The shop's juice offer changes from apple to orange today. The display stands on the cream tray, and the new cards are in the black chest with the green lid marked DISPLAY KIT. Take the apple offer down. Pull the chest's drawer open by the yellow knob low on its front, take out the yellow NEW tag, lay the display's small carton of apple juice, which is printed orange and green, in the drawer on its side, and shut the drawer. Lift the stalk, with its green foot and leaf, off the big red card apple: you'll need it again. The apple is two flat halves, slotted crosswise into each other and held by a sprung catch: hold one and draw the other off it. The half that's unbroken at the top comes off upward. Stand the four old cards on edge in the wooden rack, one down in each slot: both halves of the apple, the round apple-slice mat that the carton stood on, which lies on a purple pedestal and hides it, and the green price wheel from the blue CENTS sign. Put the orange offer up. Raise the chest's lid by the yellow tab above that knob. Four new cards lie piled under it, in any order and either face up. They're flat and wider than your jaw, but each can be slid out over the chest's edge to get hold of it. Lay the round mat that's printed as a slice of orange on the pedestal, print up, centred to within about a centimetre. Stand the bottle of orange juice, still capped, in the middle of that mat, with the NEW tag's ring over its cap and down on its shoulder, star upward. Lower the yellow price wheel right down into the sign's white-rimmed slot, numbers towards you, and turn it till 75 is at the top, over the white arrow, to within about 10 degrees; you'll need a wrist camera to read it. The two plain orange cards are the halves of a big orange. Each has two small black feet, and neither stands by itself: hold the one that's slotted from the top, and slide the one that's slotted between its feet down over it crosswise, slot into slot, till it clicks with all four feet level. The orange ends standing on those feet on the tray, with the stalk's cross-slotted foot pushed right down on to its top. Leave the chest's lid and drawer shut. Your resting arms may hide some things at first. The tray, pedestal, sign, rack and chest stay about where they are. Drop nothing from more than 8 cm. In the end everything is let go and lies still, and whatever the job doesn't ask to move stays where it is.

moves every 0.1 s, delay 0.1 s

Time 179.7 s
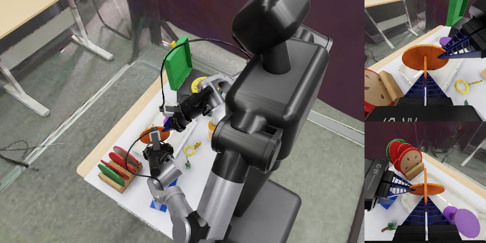C556 R475761411427566484479501598006e581710454 L469766400482554582598500521006e508696291

R501508499
R501506499e497499502
R500506499e497499502
R500507499
R501507499
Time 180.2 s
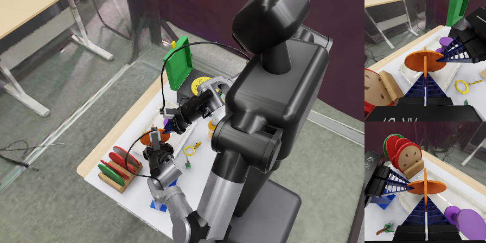C556 R475764411427566484479501598006e581710454 L469766400482554582598500521006e508696291

R500507499
R501508499
R501505499
R501502499
R501502499
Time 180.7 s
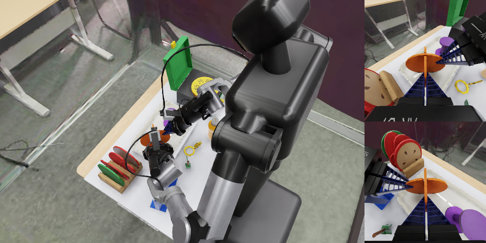C556 R475767411427566484479500598006e582710453 L469766400482554582598500521006e508696291

R501502499
R501502499
R501502499
R501502499
R501502499
R501502499
R502502499
R502502499
R501502499
R501502499
R502502499
R502502499500500499520 L500500501500500500521
R501502499500500499520 L500500501500500500521
R500500499500500500515 L499501499499500501514
R500499500 L498501498
L498501498
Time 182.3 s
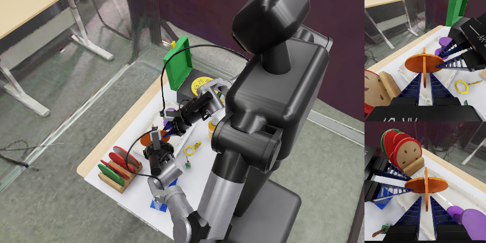C556 R475767410427566484479500598025e582710454 L470766401482554582598501521025e509696290

L498501498
L498501498
R511489503 L500496491
R522480505 L501491483
R521479504 L501491482
R519485514500504499540 L501491483
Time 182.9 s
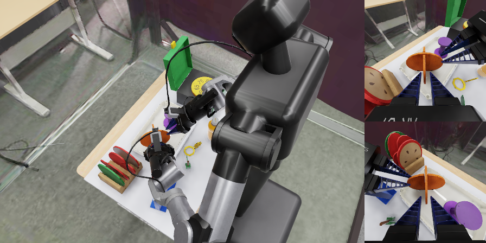C556 R481763412427567484479500598026e586710456 L471764397482554582598500521025e509693287

R520491525500507498540 L501490482
R520493527500507497540 L501491481
R518495528499508497540 L500495488
R517496529499509497531 L499499495
R518499532500509496514 L498500498
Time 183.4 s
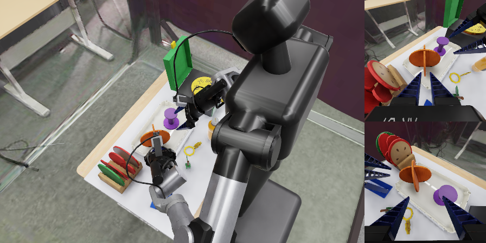C556 R491759424429570492491502600095e596708461 L472760391482554582598500521025e509686282

R511498520499506498500 L497501498
R511498520499506498500e513499500 L497501498
R516499526499508497500e516497500 L497501498
R518499533500510496500 L497501498
R511499521500506497500 L497501498
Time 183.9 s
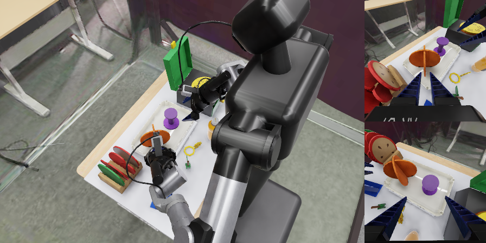C556 R499758438432574501505503600102e604706463 L472759391482554582598500521025e509686282

R511498520500505498500 L498501499
R516499527500508497500
R518499533500510496500
R511498520499506498500
R511498521500506498500
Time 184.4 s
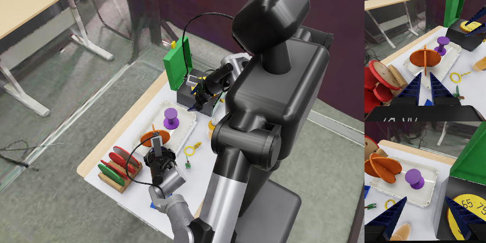C556 R507758450437577510518503598102e609703466 L472760390482554582598501521025e509686282

R516499527500508497500
R518499532500509496500
R512499520499506498500
R511498521500506498500e509497500
R516498527500508497500e510495501
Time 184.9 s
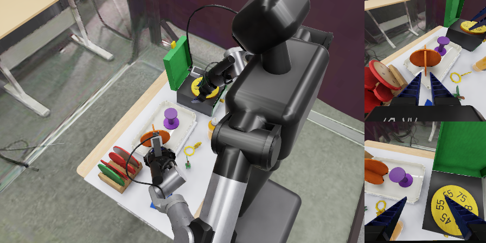C556 R514758462443580516530502595102e614699469 L472760390482554582598501521025e509686282

R517498531500509497500
R512499521500506498500
R509499517500505498500
R510500517499505497500
R509500517500504498500
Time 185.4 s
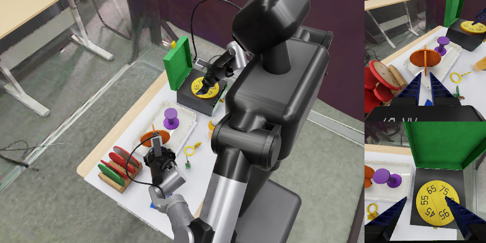C556 R521757474449583522542501591102e618696470 L472760390482554582598501521025e509686282

R508500514500504499500
R506500510500503499500
R505500509500503499500
R505500508
R504500507500502499500
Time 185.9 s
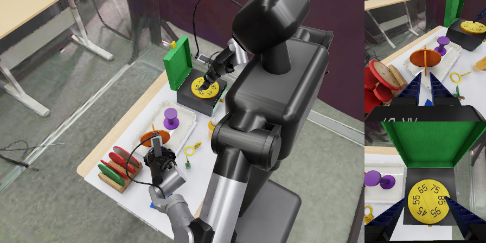C556 R524757479452584525546501589102e619694471 L472760390482554582598501521025e509686282

R503500507
R503500507500502499500
R503500506
R502500503
hold
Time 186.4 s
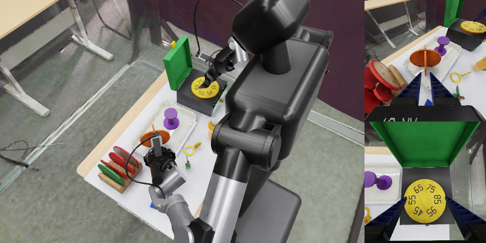C556 R525757482453585526548500588103e619693472 L472760390482554582598501521025e509686282

hold
hold
R487505506498500497477
R474510511497500494477
R479505510499500497488
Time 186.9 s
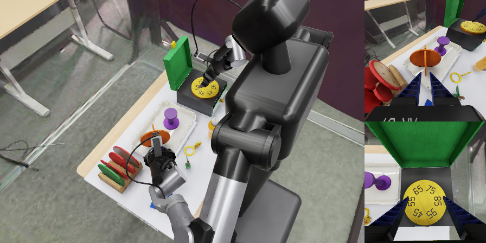C556 R522759483456587524548500587086e616694473 L472760390482554582598501521025e509686282

R480507509498500497500
R474512510497500495500
R479506509499501497500
R495510502
R502517499
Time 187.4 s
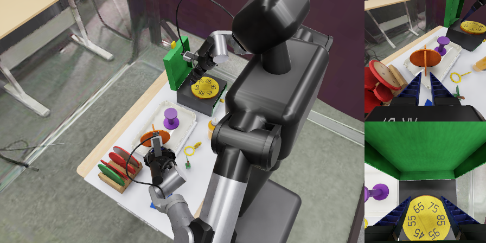C556 R512762488461590522549500587080e601696476 L472760390482554582598501521025e509686282

R506513496
R508504495
R512500492
R516500491
R518500490
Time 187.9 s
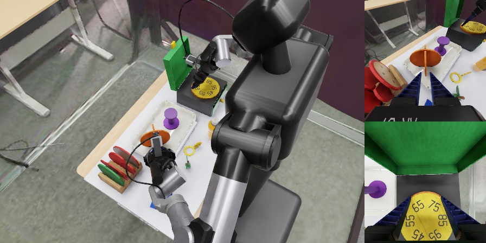C556 R516766486461590522549500587080e605697474 L472760390482554582598501521025e509686282

R519501490
R519501490
R518501490
R511500494
R501486499e500500500
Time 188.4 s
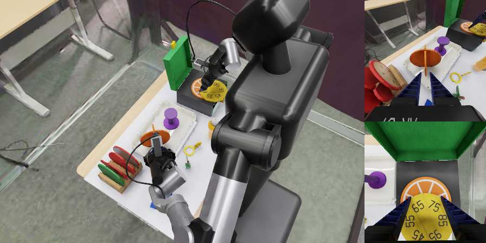C556 R525766481462590522549500587080e613696472 L472760390482554582598501521025e509686282

R495472502e493498505
R493478502
R496492502
hold
hold
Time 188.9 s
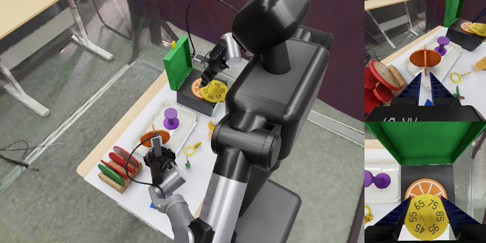C556 R524759481462590522549500587080e613695473 L472760390482554582598501521025e509686282

hold
R502500497497504506460
R504501493494509512460
R508501491493510513463
R507500491492510514482
R508499492492510515493
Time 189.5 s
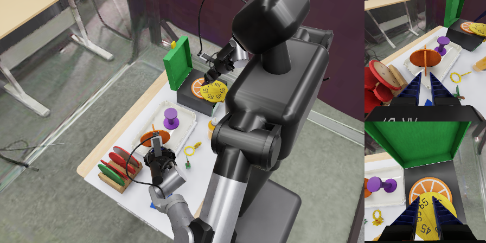C556 R525759479449584520557516580032e623695466 L472760390482554582598501521025e509686282

R510499491492510514500
R511498490492510513500
R511498491492511514500
R513498491492511514500
R515499490492511513500
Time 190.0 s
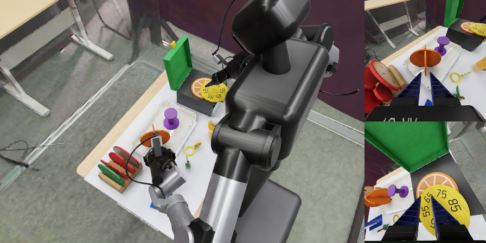C556 R529758474431570520563543565028e639693450 L472760390482554582598501521025e509686282

R516499489492511512500
R517500489492512512500
R518500489492512513500
R519501487492512513500
R520502487492511512500
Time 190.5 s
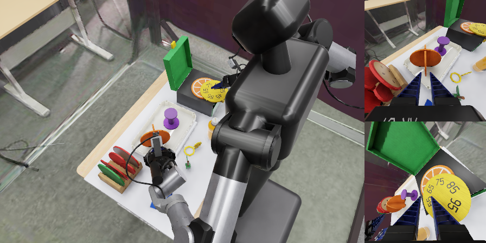C556 R537756468419552528559569542028e650686432 L472760390482554582598501521025e509686282

R520501486492511512500
R521501486492512512500
R522502485491512512500
R522503486491512512500
R521504487492511512500
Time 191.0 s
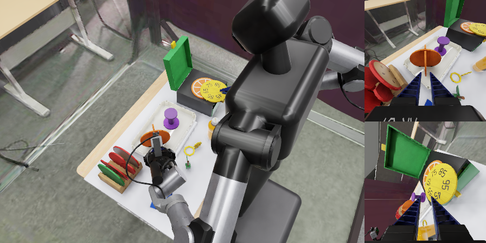C556 R547755462416536539546587519028e653681424 L472760390482554582598501521025e509686282

R519508489492511512500
R518511491491512512500
R513514495492511511500
R508515497494508509500
R505512499495506508500
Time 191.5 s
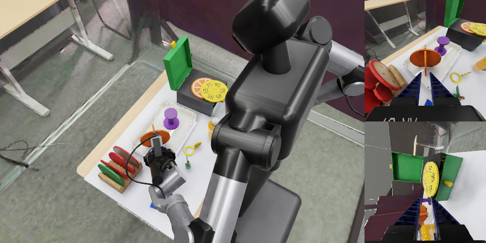C556 R554759459418525551530596501028e652684421 L472760390482554582598501521025e509686282

R503507499497503504500
R501506500498503503500
R500505501498504504500
R500507501497504504500
R501507502497504505500
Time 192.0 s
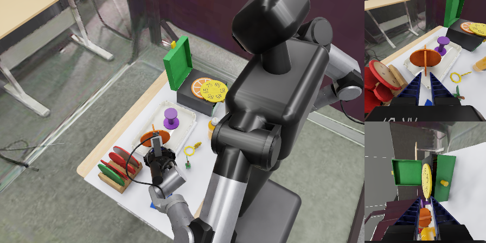C556 R556762459420521556521598493028e648689420 L472760390482554582598501521025e509686282

R501506501498503505500
R501506501498503504500
R500504500498502502500
R499502499
hold
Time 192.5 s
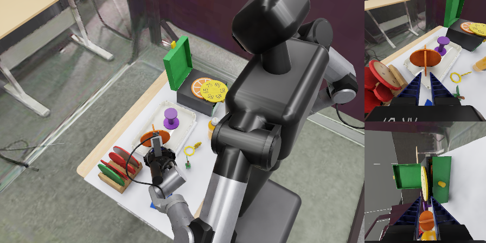C556 R556765460421518559514598489028e645693420 L472760390482554582598501521025e509686282

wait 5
R490502508
R481504514
R485501512
R488500510
R488502510
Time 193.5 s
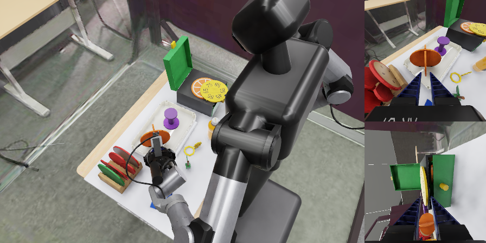C556 R550767464421519559514598488028e643695421 L472760390482554582598501521025e509686282

R488501510
R494490505501500500471
R499478502501500499471
R501483501501500500486
R502497501500500500494
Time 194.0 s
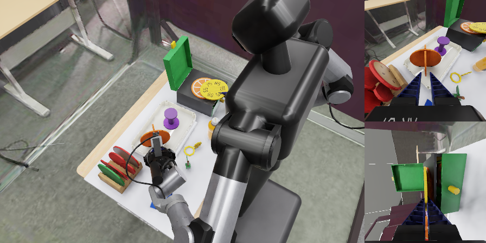C556 R547762467421518559514598489006e643695421 L472760390482554582598501521025e509686282

R501500501500500500494
R501500500500500500494
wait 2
R501492500 L503489507500502492500
R501485500 L506478515500504484500
R490472489502494504494 L505471520501505484500
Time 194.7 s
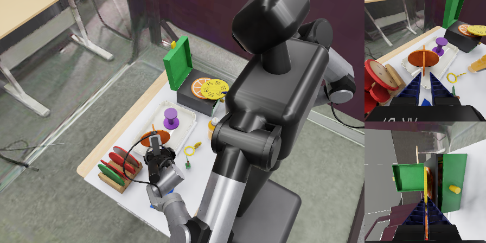C556 R547760467421518559514598489006e645693421 L473757392488556582598492520025e505685282

R479464476504489508494 L507473519500505484500
R475462469504487510494 L507473518500505484500
R474462469503487510494 L505472518500505484500
R475462470503487510494 L504473517500505484500
R475461470503486510494 L504473518500504484500
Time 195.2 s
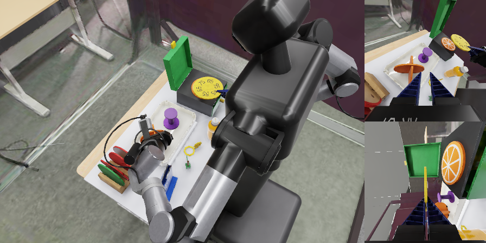C556 R537743454410504543502600496006e647691427 L477743401514556582591460511025e492680289

R475462470504486510494 L504473518500504483500
R475461469504487510494 L504473519500504483500
R475461469503487510494 L503473519500504484500
R475461469503487510494 L505473518500504484500
R475461470503487510494 L505474518500504483500
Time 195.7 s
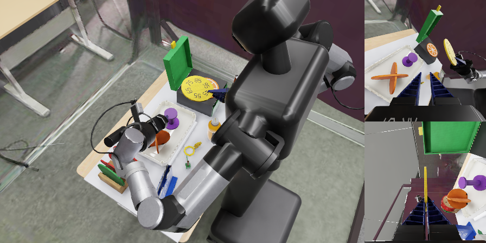C556 R524723438403485519485599500006e645692435 L481729411537548579574433505025e484682300

R476461469503486510494 L506474518500505483500
R486476482502492506494 L505474518500504483500
R496492495501498502494 L505473518500504483500
L502485510500502491500
L501487509500502492500
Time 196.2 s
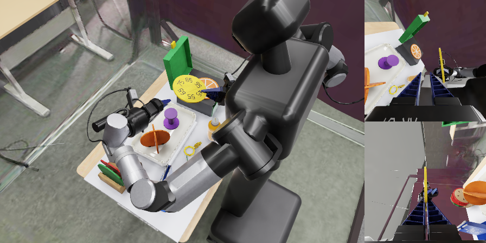C556 R516712428403475505475597501006e641695442 L485716419556534576551414500025e478684313

L503484510499503489500
L503484512500503490500
L501492507500501494500e500505511
L501493505500501495500
L502491505500501494500
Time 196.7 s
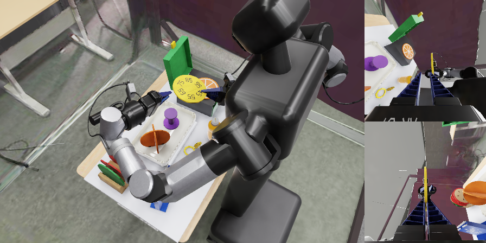C556 R516712428403475505475597501006e641695442 L486709424564525573537407499025e476685321

L501491506500501495500
L501494505500501496500
L501494504500501496500
L502494503500501496500
L501494504500501497500
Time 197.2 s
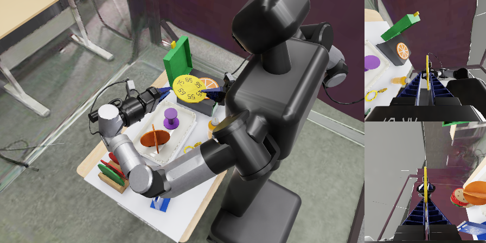C556 R516712428403475505475597501006e641695442 L487706426567520572529404499025e476686325

L501495504500501497500
L501497502
hold
hold
hold
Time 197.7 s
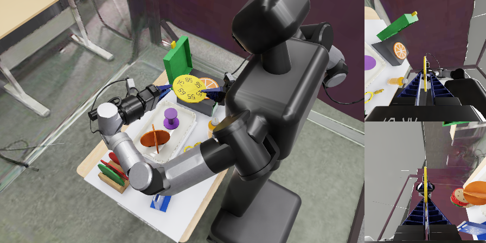C556 R516712428403475505475597501006e641695442 L487704427568517571526404498025e476686328

hold
L506502508499500499500
L511504515
L512504516
L508503512500500499500
L507502509
L505502507
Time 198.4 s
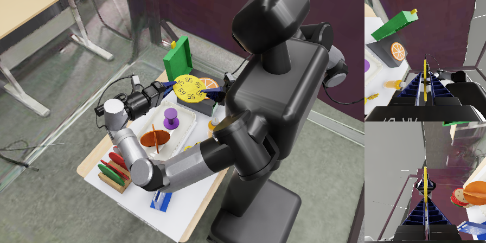C556 R516712428403475505475597501006e641695442 L492706433568517571524403500025e477688331

L505501506
L505501506
L505501506
L505501505
L505501505
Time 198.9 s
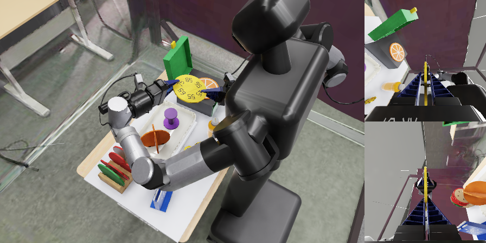C556 R516712428403475505475597501006e641695442 L495707436568517571524403500025e477689332

L503501503
L501500502500500501474
L500500501500500501474
L500500500500500500489
L500500500500500500495
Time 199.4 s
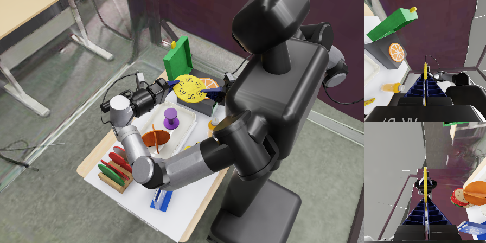C556 R516712428403475505475597501006e641695442 L495707437568517571525403500006e477689333

L500500500500500500495
L500500500500500500495
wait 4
R500500500500500500520
R500500500500500500520
R500500500500500500514
hold
hold
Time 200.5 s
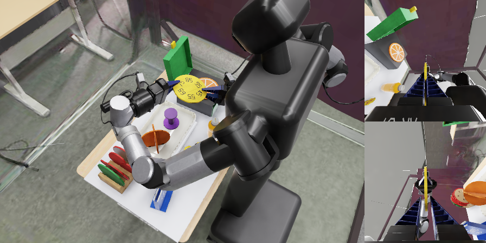C556 R516712428403475505475597501025e642694442 L496707437568517571525403500006e477689333

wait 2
R514504500
R529508500
R533513499
R522515510506499493540 L503504504498497508495
R514518520511499487540 L507508508496494515495
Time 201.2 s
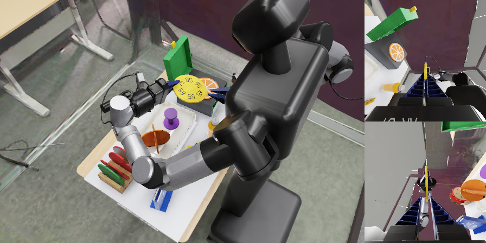C556 R527716429402478503478598504039e646688444 L495708438565521573529404502006e477688331

R509515526513499486540 L512509507497494518495
R507515525512498486540 L512510505497495518495
R504515524512498487532 L511511501498495518495
R503515523513498487515 L510510499500495518495
R501516522513498486500 L509512493502496518495
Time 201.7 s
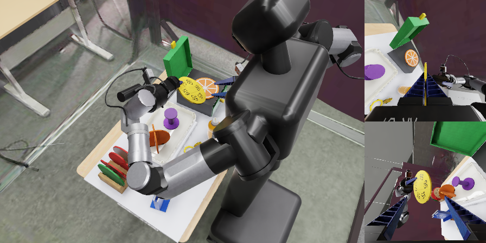C556 R530724441400501498501597524101e650677453 L498713440547542578555418511006e475683322

R499516522513498486500 L508514489503496518495
R497517520512497487500 L505515484504497517495
R495518519512497487500 L503514481505498517495
R493518519513497487500 L498515476506499517495e516504467
R493517519513496487500 L498514472507500517495e520503463
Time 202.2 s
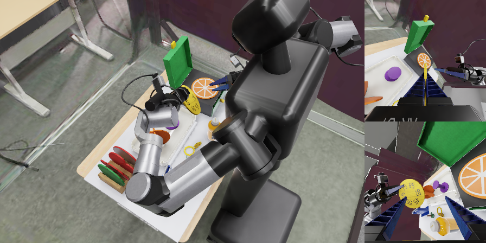C556 R529735452405531496525584548102e649671460 L499721432524547585581443509006e477679308

R493516517512496488500 L493512469507500516495
R493515516511497488500 L493511467507502515495
R495510511507498492500 L495509476505501510495
R495507510507498494500 L496507475504501508495
R496512512508498491500 L493504470505502511495
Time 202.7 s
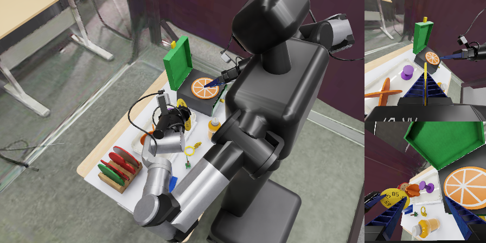C556 R527742459412548498536570562102e645672465 L495725419515542590592462502006e483673294

R495510512508498492500 L492508468504501510495
R496509511508498492500 L493505469504502509495
R498510510508498491500 L492503466503502509495
R497509510508497492500 L492502464503502509495
R498506507505498495500 L495502476503502505495
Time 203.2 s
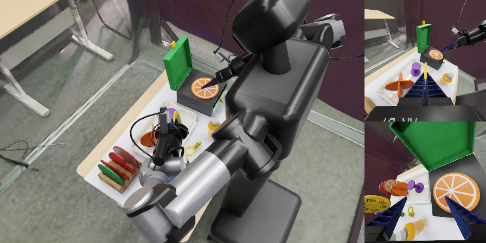C556 R525748465421561503544553573102e640675470 L491726403511536593598479496006e481654290

R499506508505499495500 L494502476502502504495
R500510510507498492500 L492499470502504506495
R498509511508498491500 L490500465502504506495
R499506508505499494500 L492500477502502504495
R499505507505499495500 L493501476500503503495
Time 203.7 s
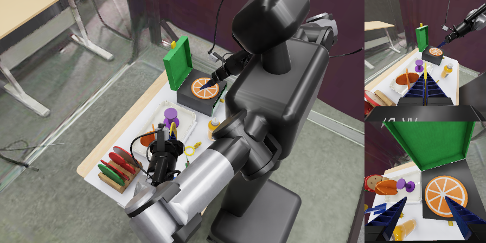C556 R525751470429570508547539579102e634677474 L487726389513532594599489490006e484646286

R501508510507498492500 L493499469501505504495
R499508511507498491500 L488500464501505505495
R499505507505499494500 L493501476500503502495
R500505507505499495500 L493502476499504502495
R502507510506498492500 L493501470500506503495
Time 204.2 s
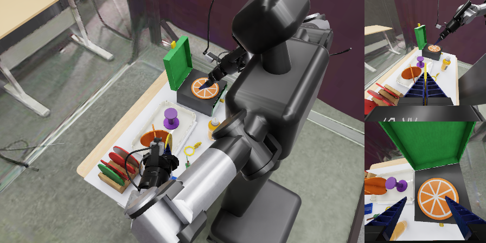C556 R525754475438577515549524584102e628679477 L484725375519531593598494482006e486642285

R501506511507498492500 L489503467499506504495
R499504507505499495500 L493503477499504502495
R500504505504499495500 L494503481499503501495
R501504507504499494500 L496503482499503501495
R501503506503499495500 L496503484499503501495
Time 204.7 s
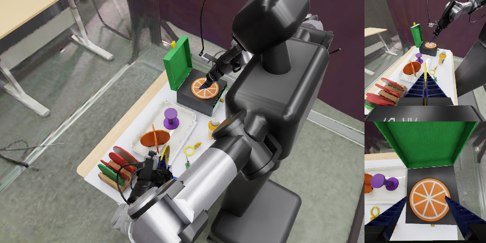C556 R525757480448582522549508587103e622682480 L480726362526532591596498473006e486641284

R501502504502500497500 L498502487499503501495
R501502503502500497500 L498502489
R501503503502499497500 L498502491499502500495
R500502502 L499502492
R501502502501500498500 L499501494500502501495
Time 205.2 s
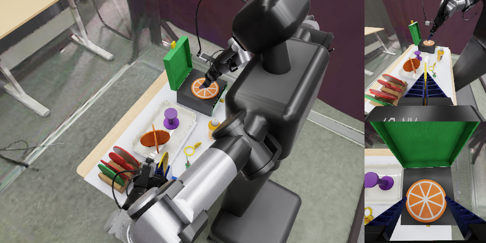C556 R525757481451584524548503588103e619683481 L479726357529534590595499470006e486641284

R501502502502500497500 L499501493
R501502502 L499502493
R501502501 L500502495
R501502501 L501502498
hold
